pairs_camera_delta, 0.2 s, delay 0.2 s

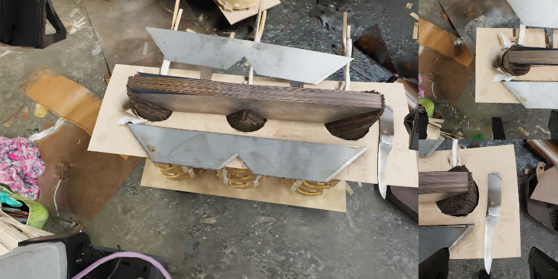R 315 -21 408, 15 -13 98, 98 13 -13, 61. L -230 -134 360, 12 -6 99, 99 8 -11, 90. Camera 559, -8 -38 -92

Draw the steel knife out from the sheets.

R: position x=+7 y=+8 z=+45 rotation rx=+6.6 ry=+2.6 rz=+2.3 grip=-10
